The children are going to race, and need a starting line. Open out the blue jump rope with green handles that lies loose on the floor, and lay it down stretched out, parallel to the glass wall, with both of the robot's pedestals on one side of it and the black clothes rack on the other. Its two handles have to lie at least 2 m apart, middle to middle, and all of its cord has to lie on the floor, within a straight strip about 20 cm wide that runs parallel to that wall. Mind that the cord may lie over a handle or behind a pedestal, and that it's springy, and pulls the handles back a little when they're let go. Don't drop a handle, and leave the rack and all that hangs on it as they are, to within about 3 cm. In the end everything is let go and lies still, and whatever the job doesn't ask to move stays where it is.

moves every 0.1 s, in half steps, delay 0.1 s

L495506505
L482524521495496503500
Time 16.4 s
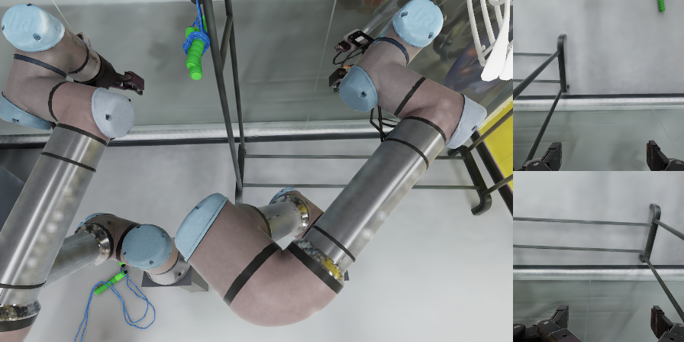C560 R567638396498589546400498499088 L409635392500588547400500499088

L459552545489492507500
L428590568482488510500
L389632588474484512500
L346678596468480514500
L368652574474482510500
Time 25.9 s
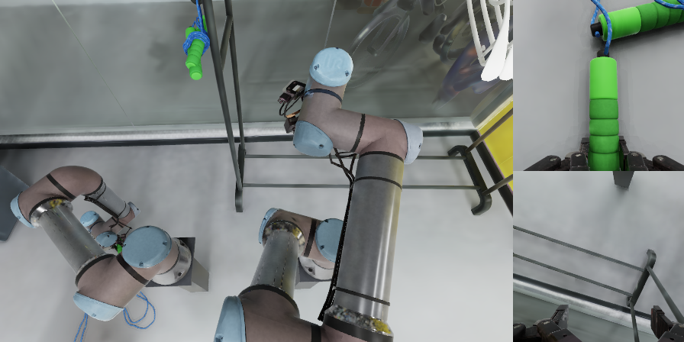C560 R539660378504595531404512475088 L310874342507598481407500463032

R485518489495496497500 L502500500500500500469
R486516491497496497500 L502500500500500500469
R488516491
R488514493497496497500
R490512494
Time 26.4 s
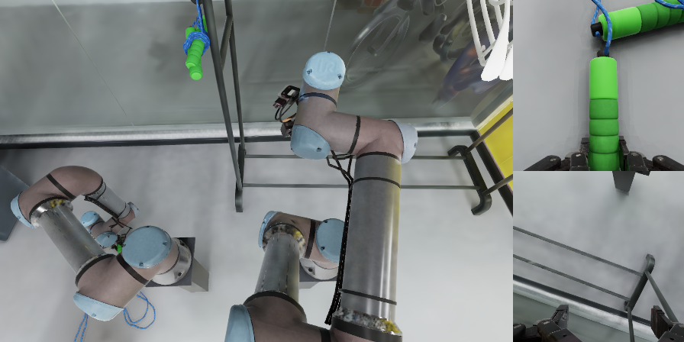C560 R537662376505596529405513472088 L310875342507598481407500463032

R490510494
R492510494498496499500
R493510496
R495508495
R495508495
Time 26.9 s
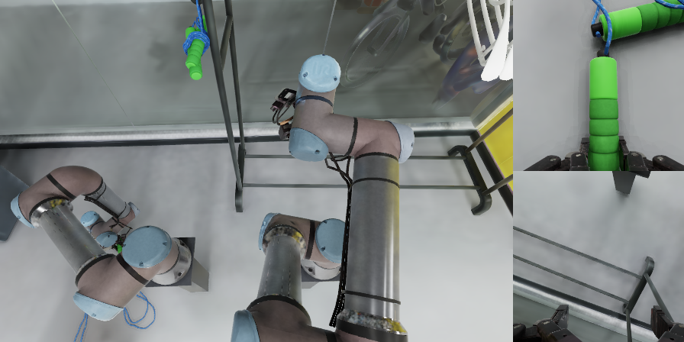C560 R535664376505596528406514470088 L310875342507598481407500463032

R495508495498498499500
R495506495
R495506497
R495508497
R495508497498498499500
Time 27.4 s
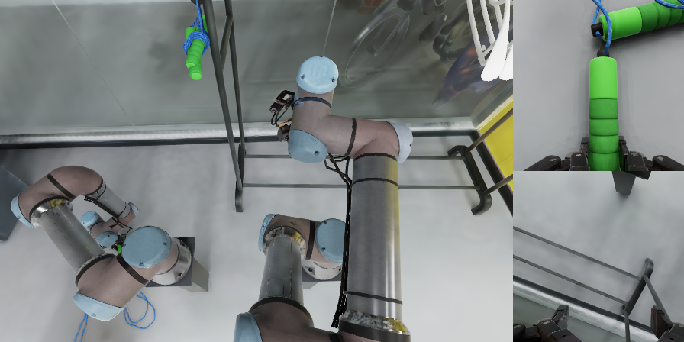C560 R535664375506596527406514469088 L310875342507598481407500463032

R495508497
R495508497
R495508495
R495506497
R497504497
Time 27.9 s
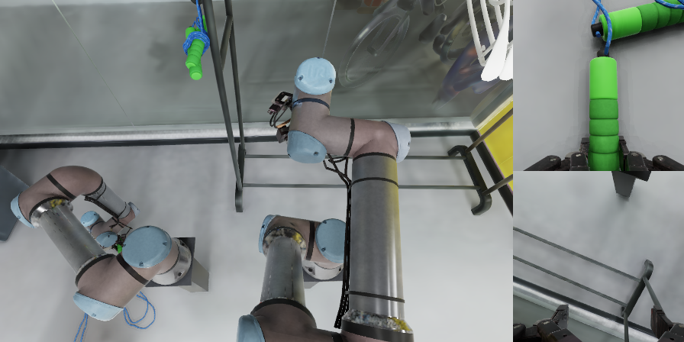C560 R534665375506596527406514468088 L310875342507598481407500463032

hold
hold
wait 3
L505476503
L511452504
L538418512502492500490
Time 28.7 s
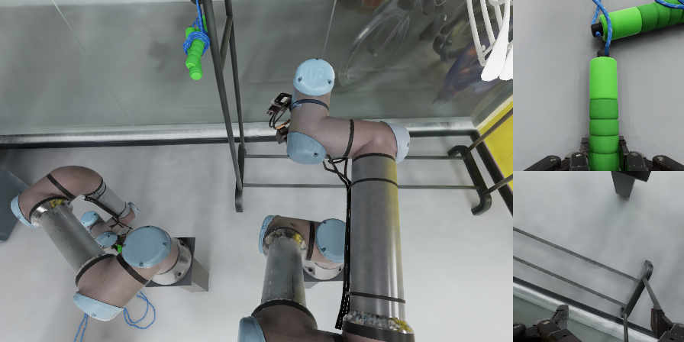C560 R534666374506596527406514468088 L311874342508598480407500463032

L561388523502486500490
L589378530502474501490
L610372538502466501490
L627378542502456501490
L600408534502464501490
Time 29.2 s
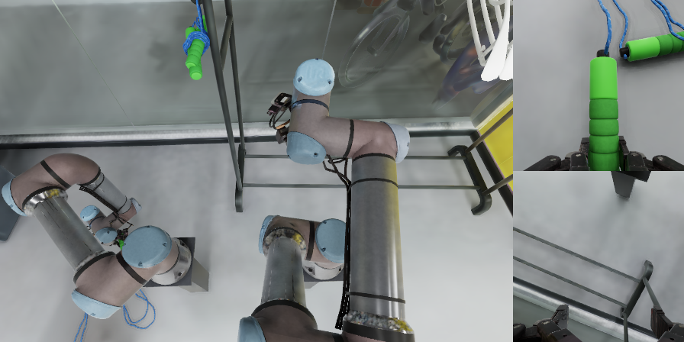C560 R534666374506596527406514468088 L322857346510598482412500453032

L607412534502460501490
L614414537502456501490
L627408542502450501490
L638402545502444500490
L645398548500442500490
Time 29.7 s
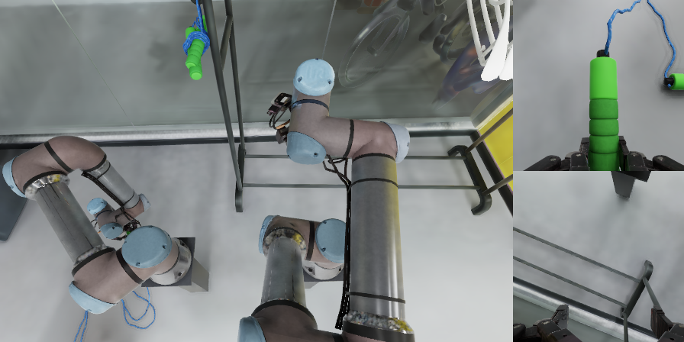C560 R534666374506596527406514468088 L340844352513598486425500433032

L612422537500454500490
L614420537500456500490
L616418538500458500490
L620416537500460500490
L622416539500462498490
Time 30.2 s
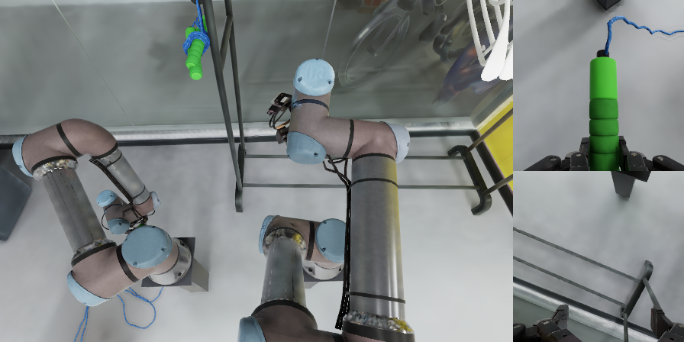C560 R534666374506596527406514468088 L358831358516598490444500417032

L591436530500472498490
L562456520500482498490
L535474510500490500490
L518486506
L509492502
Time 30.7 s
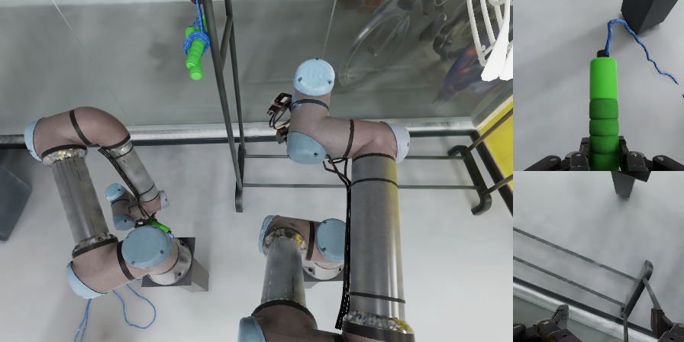C560 R534666374506596527406514468088 L369824361517598491454500411032

L502496501
hold
hold
hold
hold
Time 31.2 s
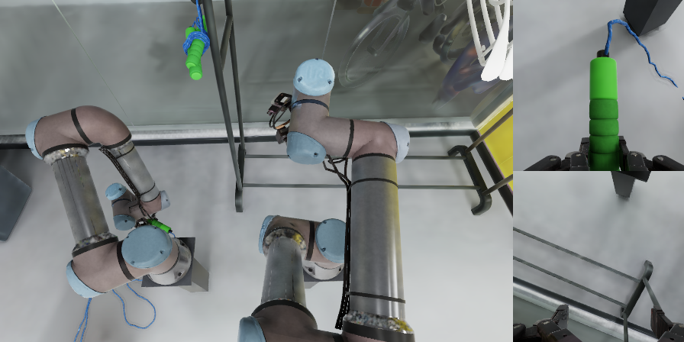C560 R534666374506596527406514468088 L369823361517598491454500411032

hold
R494504491498498499500 L509508504
R488510482497498497500 L518514506500498500490
R481514474495496495500 L529520510
R478518466494496493500 L537524510500496498490
R475520463494496493500 L540526511
R474522461494498493500 L542528511500496498490
R474522461494498493500 L542528511500496500490
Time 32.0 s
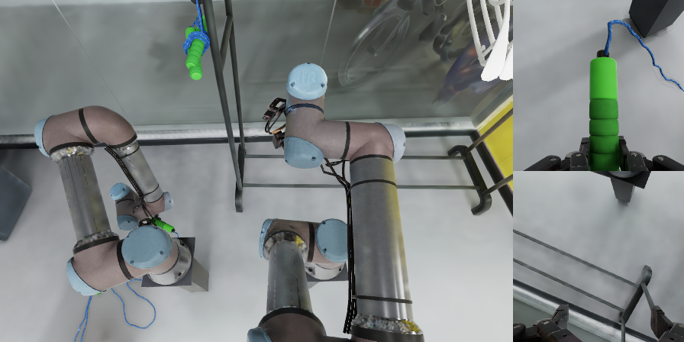C560 R531667371508597524407516466088 L373826363517598492456501410032

R474522461494498493500 L542528511500494500490
R476522460494498491500 L542528511
R476522460494498491500 L542528511500494500490
R478524458492496492500 L542530511500494498490
R478524458492496492500 L542530511498494499490
